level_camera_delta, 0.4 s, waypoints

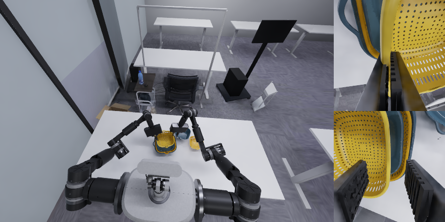R 94 1053 646, -25 97 -4, 96 25 15, 34. L -70 1101 622, 30 89 -34, 95 -26 16, 2. Camera 1270, 1 75 66, 100 -2 0

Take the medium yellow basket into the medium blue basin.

R487542496500500500499 L500500500500500500498
